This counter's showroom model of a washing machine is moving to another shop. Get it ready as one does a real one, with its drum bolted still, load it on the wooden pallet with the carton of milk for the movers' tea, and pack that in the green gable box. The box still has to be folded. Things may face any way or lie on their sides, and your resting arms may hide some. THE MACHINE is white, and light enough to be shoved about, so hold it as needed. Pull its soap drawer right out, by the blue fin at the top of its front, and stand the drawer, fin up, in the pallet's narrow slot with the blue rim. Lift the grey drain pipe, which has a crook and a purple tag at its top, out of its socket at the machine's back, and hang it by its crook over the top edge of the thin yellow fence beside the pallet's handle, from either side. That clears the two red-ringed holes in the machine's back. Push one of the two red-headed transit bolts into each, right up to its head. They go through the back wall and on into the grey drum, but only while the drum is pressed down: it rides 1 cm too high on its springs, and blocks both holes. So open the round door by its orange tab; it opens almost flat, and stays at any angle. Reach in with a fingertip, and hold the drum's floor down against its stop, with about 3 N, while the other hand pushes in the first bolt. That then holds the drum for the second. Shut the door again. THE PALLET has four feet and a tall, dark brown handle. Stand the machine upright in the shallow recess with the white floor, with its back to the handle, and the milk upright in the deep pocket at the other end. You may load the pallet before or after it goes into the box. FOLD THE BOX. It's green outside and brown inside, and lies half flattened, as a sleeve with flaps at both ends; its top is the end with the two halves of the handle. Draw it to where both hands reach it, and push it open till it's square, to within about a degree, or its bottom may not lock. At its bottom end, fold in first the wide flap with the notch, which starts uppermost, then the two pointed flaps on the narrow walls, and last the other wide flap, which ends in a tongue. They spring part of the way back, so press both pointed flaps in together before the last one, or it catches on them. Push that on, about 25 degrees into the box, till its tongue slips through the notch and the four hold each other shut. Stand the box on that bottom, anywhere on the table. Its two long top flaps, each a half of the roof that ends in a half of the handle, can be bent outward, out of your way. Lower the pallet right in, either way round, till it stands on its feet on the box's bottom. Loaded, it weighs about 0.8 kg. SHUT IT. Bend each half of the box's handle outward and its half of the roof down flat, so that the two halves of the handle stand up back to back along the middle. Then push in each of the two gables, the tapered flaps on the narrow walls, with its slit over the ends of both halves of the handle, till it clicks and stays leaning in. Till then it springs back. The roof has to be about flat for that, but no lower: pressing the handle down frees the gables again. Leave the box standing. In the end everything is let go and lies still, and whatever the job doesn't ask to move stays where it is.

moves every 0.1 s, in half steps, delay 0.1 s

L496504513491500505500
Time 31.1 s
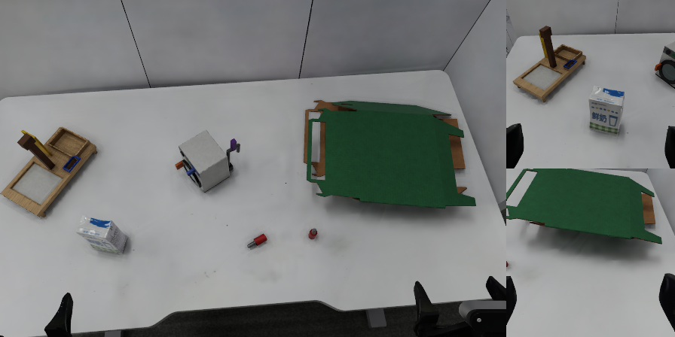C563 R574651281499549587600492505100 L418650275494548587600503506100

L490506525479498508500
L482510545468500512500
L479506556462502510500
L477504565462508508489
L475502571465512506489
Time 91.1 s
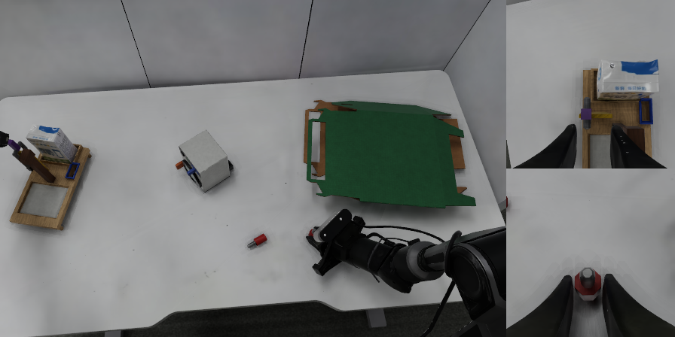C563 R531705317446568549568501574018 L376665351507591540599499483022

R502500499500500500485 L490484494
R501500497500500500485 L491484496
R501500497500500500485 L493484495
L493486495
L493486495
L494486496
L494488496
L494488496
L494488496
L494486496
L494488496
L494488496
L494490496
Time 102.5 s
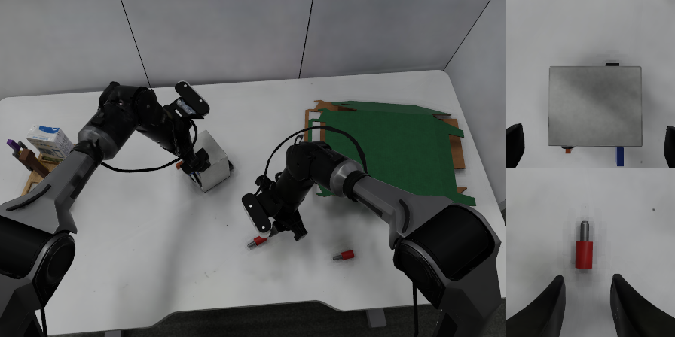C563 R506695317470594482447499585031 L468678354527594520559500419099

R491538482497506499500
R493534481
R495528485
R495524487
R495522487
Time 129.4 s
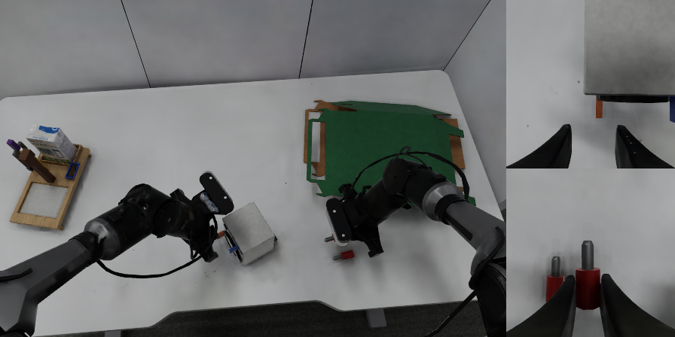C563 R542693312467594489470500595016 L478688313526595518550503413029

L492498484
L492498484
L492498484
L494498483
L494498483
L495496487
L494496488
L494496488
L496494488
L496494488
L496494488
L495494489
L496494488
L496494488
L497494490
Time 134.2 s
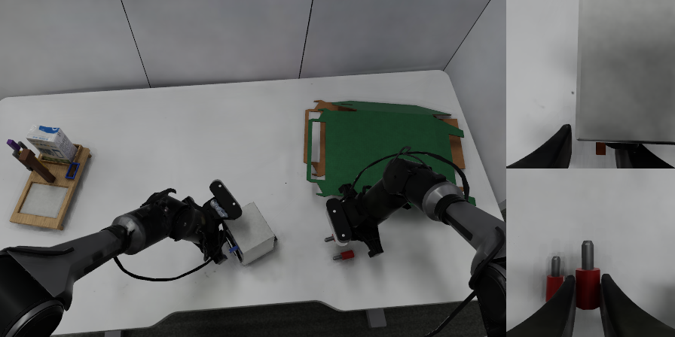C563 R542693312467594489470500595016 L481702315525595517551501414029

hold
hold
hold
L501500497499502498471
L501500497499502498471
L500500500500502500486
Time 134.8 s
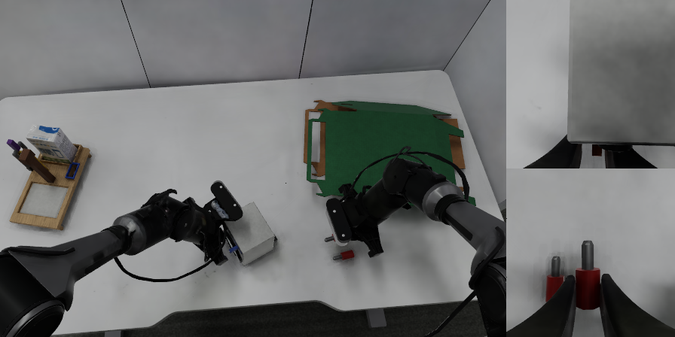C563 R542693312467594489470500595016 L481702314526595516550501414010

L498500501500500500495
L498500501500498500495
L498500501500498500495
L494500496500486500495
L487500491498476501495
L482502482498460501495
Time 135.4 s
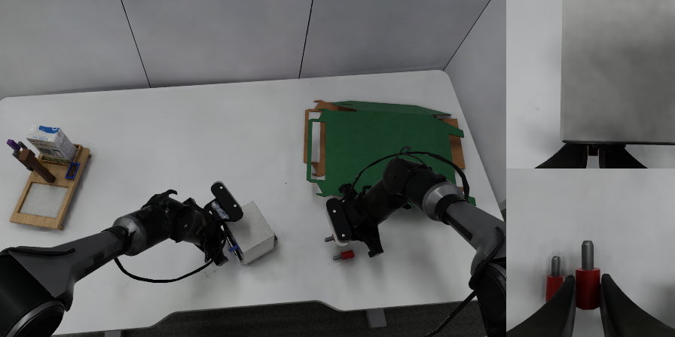C563 R542693312467594489470500595016 L482702314526595517552501415006

L477502476498450501495
L475502472498446501495
L476502470497444499495
L477502469498446501495
L480502470498446501495
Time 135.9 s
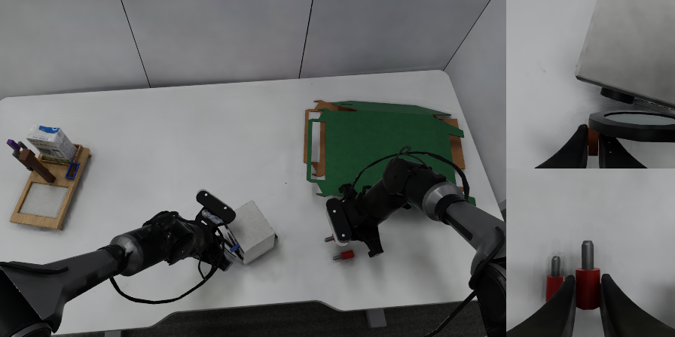C563 R542693312467594489470500595016 L478702309518595525580501440006

L481502467498444501495
L481502467496444502495
L482502464496444502495
L484500463497442504495
L486500464497444504495
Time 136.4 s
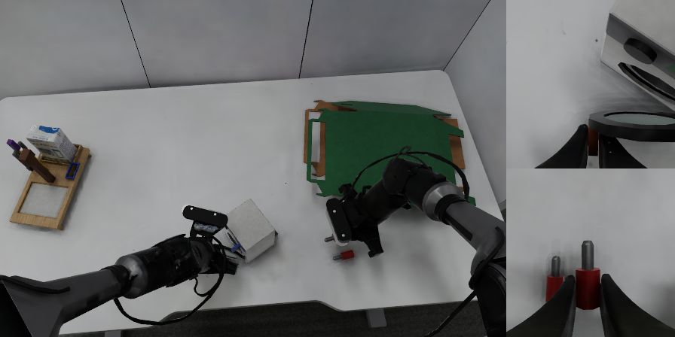C563 R542693312467594489470500595016 L477702304510595530595500469006

L487500466499448503495
L489500474499460503495
L490500480499470503495
L493498490499482503495
L493498495500490504495
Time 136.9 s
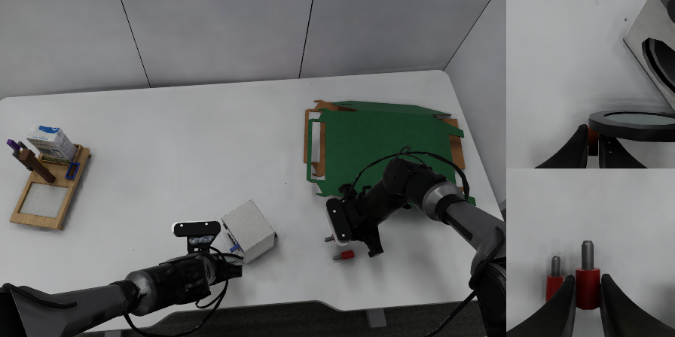C563 R542693312467594489470500595016 L476702299501595531600500497006

L495498498500494504495
L496500500
L496500500
L496500502
hold
L496500502
L496500502
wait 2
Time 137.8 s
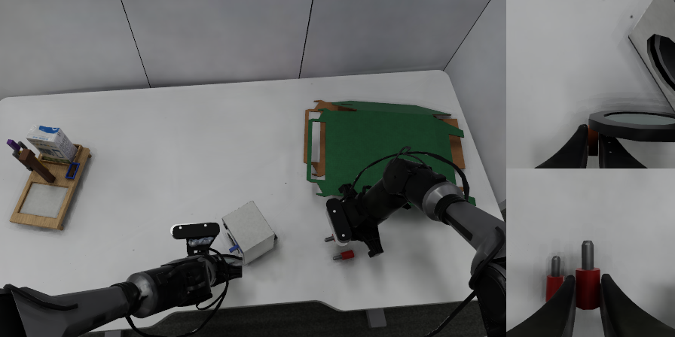C563 R542693312467594489470500595016 L476702298500595530600501500006

hold
hold
L496500502
hold
L496500502500500500519
L496500502500500500519
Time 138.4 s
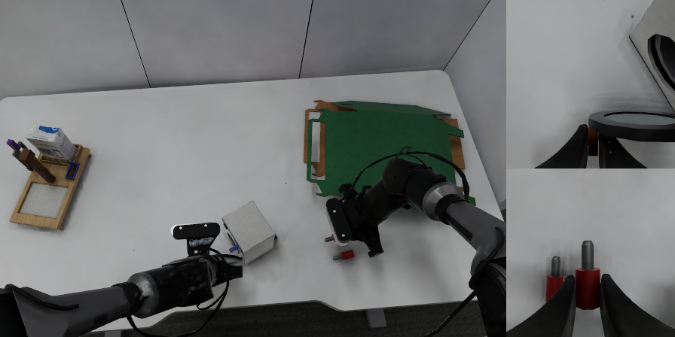C563 R542693312467594489470500595016 L476702298499595530600501500008

L498500501500500500513
hold
hold
hold
L499496498501520497509
L496496497501538497509
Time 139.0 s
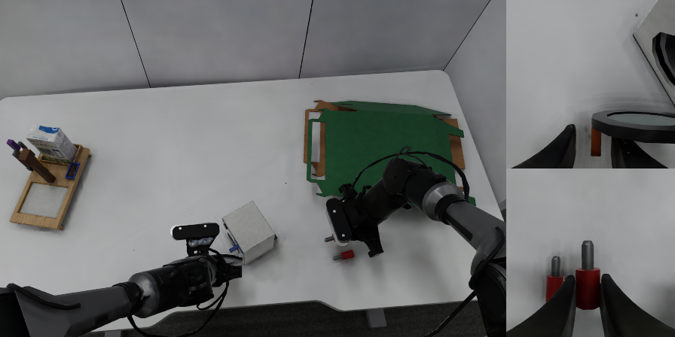C563 R542693312467594489470500595016 L475703298498595530600502501025

L495496494502558499516
L499494494503568496512
L504492495502568495513
L507492501502564495508
L512490505504560494500
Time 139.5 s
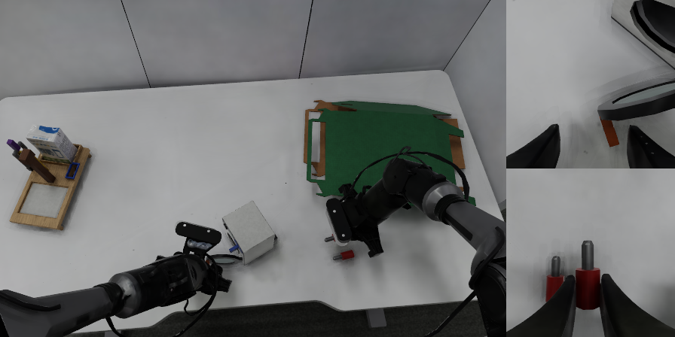C563 R542693312467594489470500595016 L473703297508596527591504459049

L515490508504558494500
L516488510504556494500
L517488512504554494500
L521488514504552494500
L525486519505550493500
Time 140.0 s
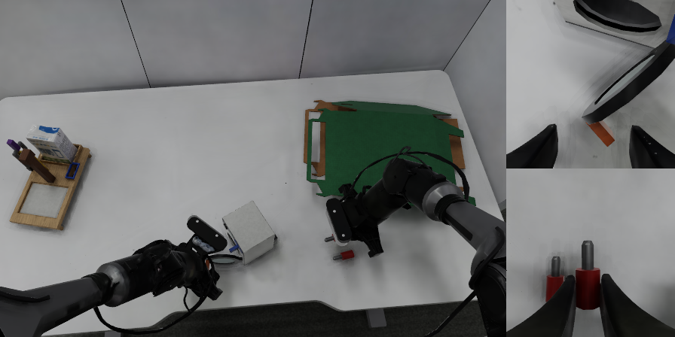C563 R542693312467594489470500595016 L474703298518597519569501428049

L533486521505544493500
L536490518504540494500
L541492506503524496500
L544494498503512496500
L530494480
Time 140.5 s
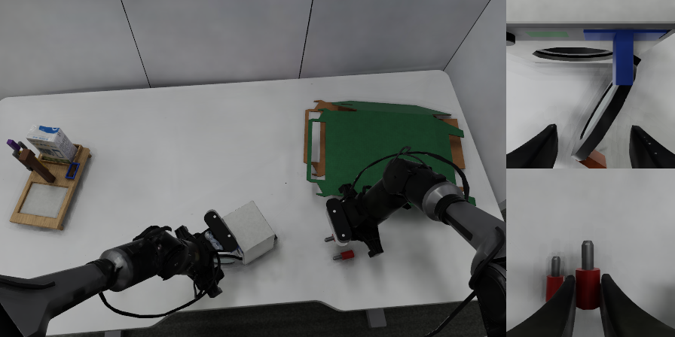C563 R542693312467594489470500595016 L480702300525596515551500414049

L519496466
L512496458
L510494454
L517490458504502495500
L522490460504502495500
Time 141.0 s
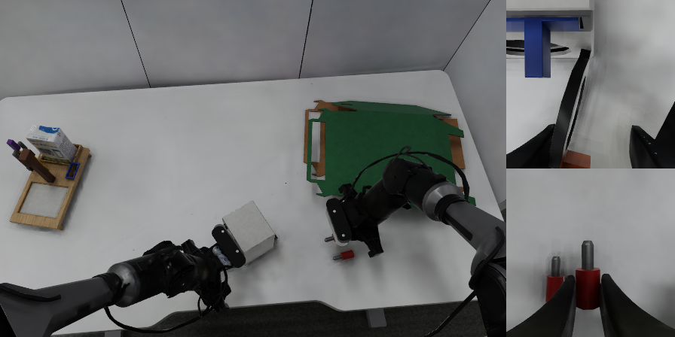C563 R542693312467594489470500595016 L482703292523596514551500414049

L529490460504502494500
L533490463504500494500
L539488467504500494500
L543488469504500494500
L547488478504502494500
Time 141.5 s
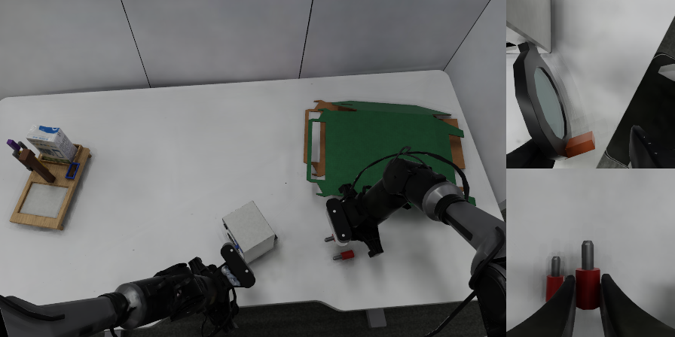C563 R542693312467594489470500595016 L487703284523596514551500414049

L548490484504502494500
L540492491
L533492494
L523492497
L517492498
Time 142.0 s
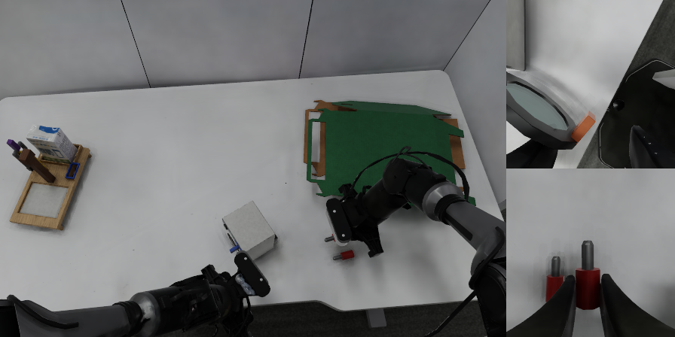C563 R542693312467594489470500595016 L493702281524596515551501414050

L513492498
L513492498
L513494498
L512494501
L512492501
L512492501
L512494501
L512494501
L512492501
L512492501
L512494501
R479500506500494500490 L499470494
R457500513500488500490 L485446488
R430502522498480501490 L475442486509504487500
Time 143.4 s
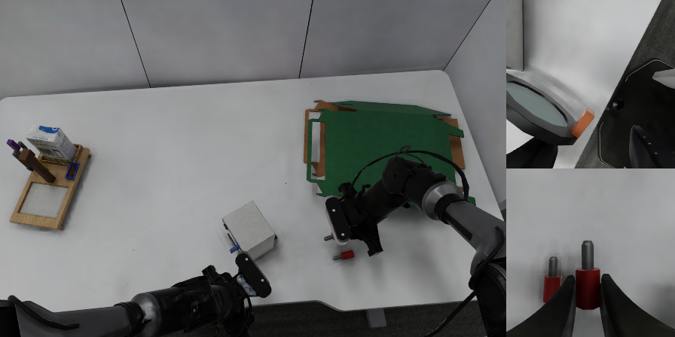C563 R540693314467594490467498594016 L492700281524596515552501414050

R414508526496476500490 L471448488516504478500
R415510527495476498490 L473472496522506469494
R420510527497478499490 L482484509527508460494
R441510521497484499490 L493488522527510455486
R456508515497488499490 L498486530528510454488
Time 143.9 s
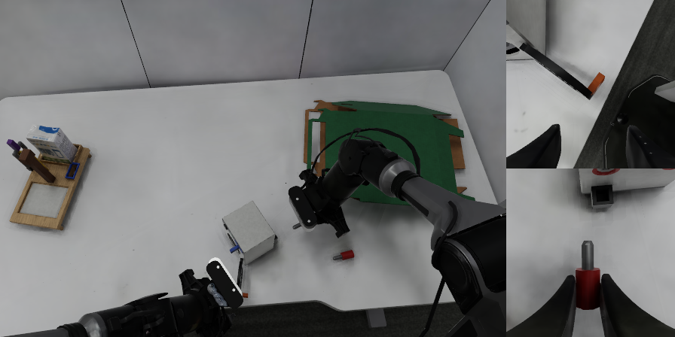C563 R524693321468594485452498588016 L485696280540588526549503413039

R476508506496494497490 L503484537529510456483
R490508498 L505482540529510460488
R497508495 L504480547528508463484
R499508494 L502484553527506464489
R497508495 L496490558523502466488
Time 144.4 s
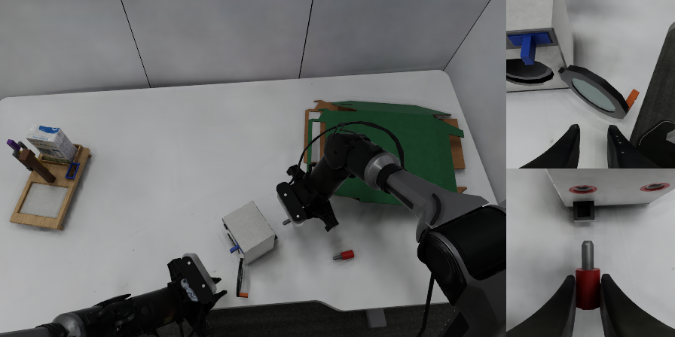C563 R521693322469594484450498586016 L484695290561570537548505412013

R498508496 L494490564520500465493
R498508496 L494488564515500468493
R499508494 L495486561512498467500
R499508494 L497486547509500473500
R499508494 L501482538508500476500
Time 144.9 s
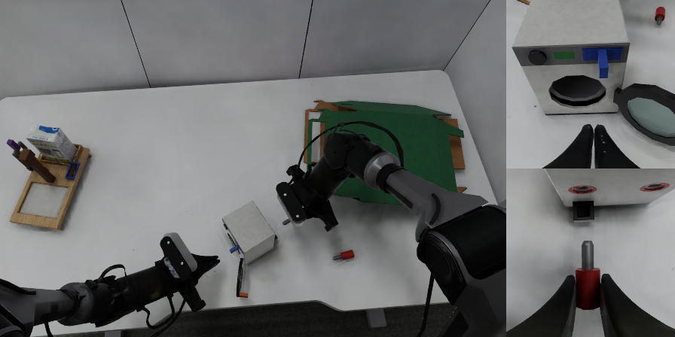C563 R521693322469594484450498586016 L481696302571555544551502414000

R500508496 L506482524507500483500
R499508494 L507482514508502489500
R500506496 L507484510507500492500
R500506496 L508484507506502495500
R500506496 L508484507506502495500
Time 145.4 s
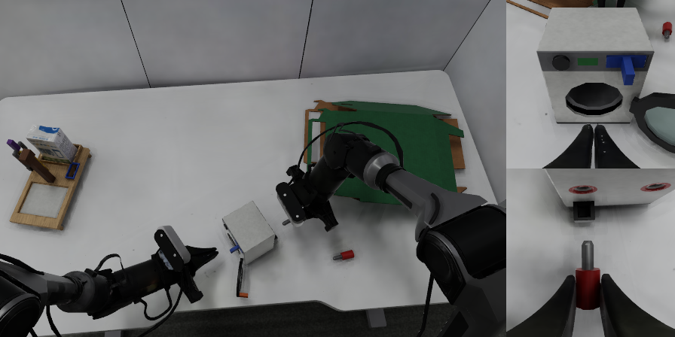C563 R521694322469594484450498586016 L481696305574551544552500414000

R500506496 L507484505506502495500
R500506496 L505486506506500495500
R498506496 L505486506506500495500
R498504496 L507486505506500495500
L507486505504500495500
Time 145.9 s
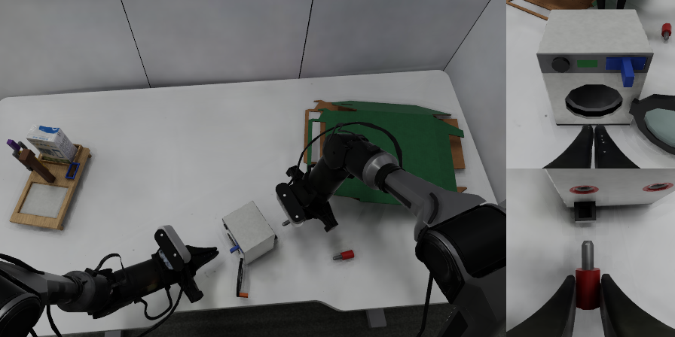C563 R521694322469594483450499586016 L481695305574550544551500414000

L505486506504500495500
L505486506504500495500
L505486506504500495500
L505486506504500495500
L505486506504500495500
L505486506504500495500
L505486506506500495500
L505488504504500495500
L505490504
L502492504
L502492504
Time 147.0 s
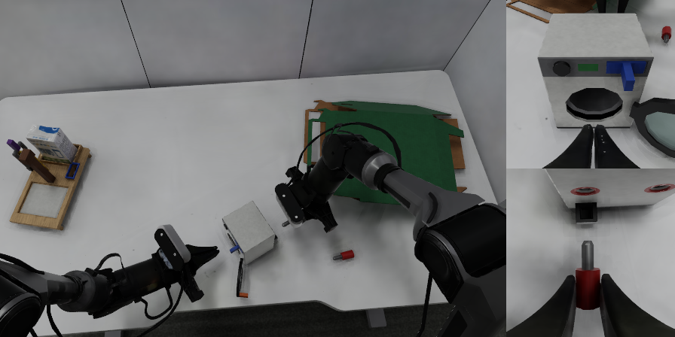C563 R521694322470594483450500586016 L481695305574549545551500414000

L502492504
L504492503
L504492503
L520502512
L533512521
L545520527505498497500
L548524529505496497500
L546518528504496498500
L542510526
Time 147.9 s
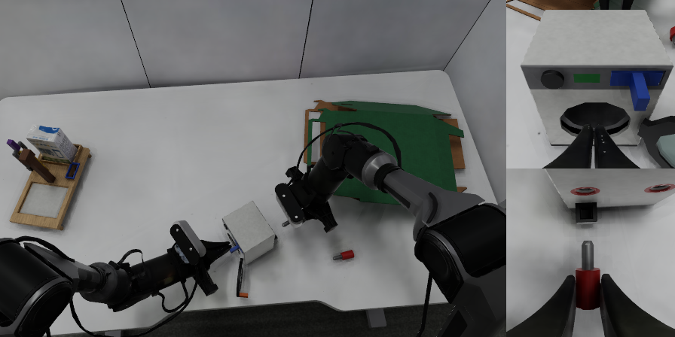C563 R521694322470594483450500586016 L488699309574549546552500415000

L529504517
L522508511
L518514509
L513512507
L508514503
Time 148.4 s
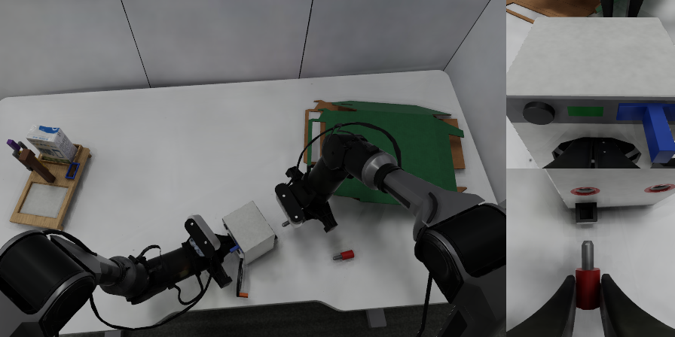C563 R521694322470594483450500586016 L494701313574548547553500415000

L504516500
L504514500
L503518501
L502520499
L500522500
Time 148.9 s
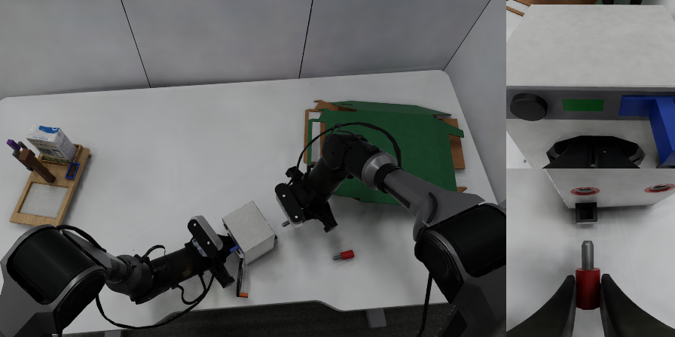C563 R521694322470594483450500586016 L494704313575548547553500415000

L500516500
L500512500
L497510499
L497510499
L497510499
L497510499
L497510499
L497510499
L497510499
L497510499
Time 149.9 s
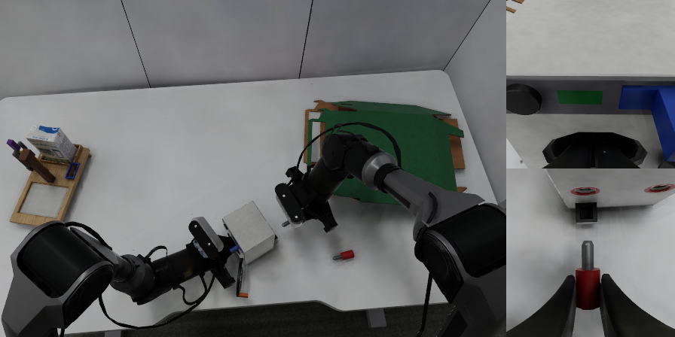C563 R521694322470594483450500586016 L495704313575547547553501415000

L497510499
L495508498
L495508498
R483500488500498500490 L495510498
R468500481 L495510498
R468500481500496500490 L495508498
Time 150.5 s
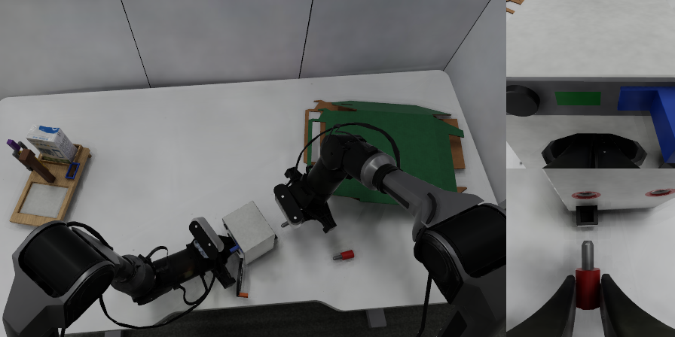C563 R519694321470594482449500586016 L495704313575546547553501415000

R469500484 L495508498
R473500487 L495510498
R478500493 L495510498
R479500495 L496508497
R480500497 L495508498
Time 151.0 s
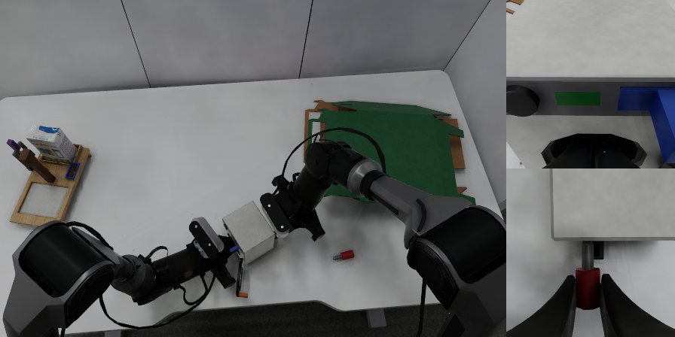C563 R514694317471594481447501585016 L495704313575546547553501415000

R479500495 L495510498
R480500492 L495510498
R481502489 L495510498
R482502491 L495510498
R486502494 L495508498
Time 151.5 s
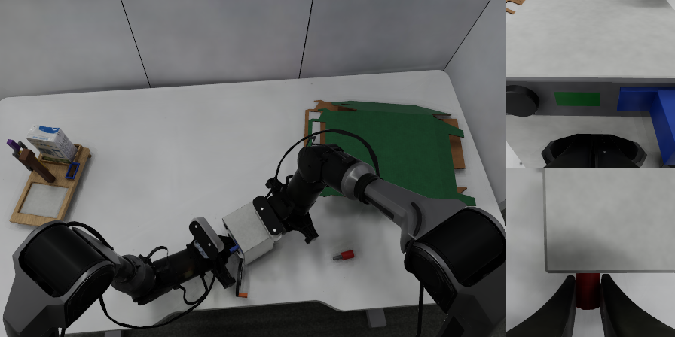C563 R511694315471594482447500585016 L495704313575546547553501415000

R489502496 L495508498
R495502498 L496508497
R496502500 L496508497
R496502500 L495508498
R496502500 L495508498
R496502500 L495508498
R496500500 L496508497
R496502500 L496508497
R496502500 L496508497
R496502500 L495508498
R496500500 L496508497
R496500500 L496508497
R496500497 L496508497
R497500499501500502514 L496508497
R497500499501500502512 L496508497
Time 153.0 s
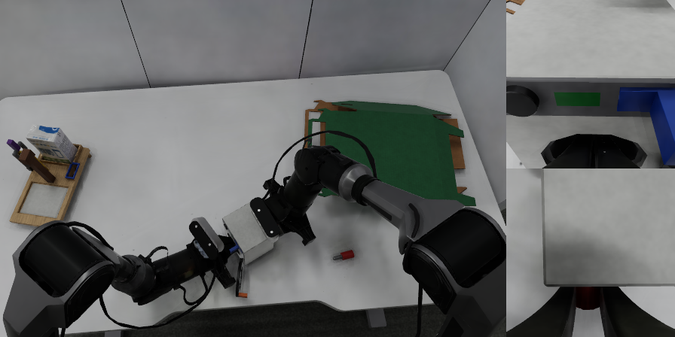C563 R510694315471594482447500585017 L495704313575546547553501415000

R496500497501500502509 L496508497
L497506499
L497506499
L497506499
R508480503 L497504499
R514458506 L497504499
R537442506499504498500 L497504499
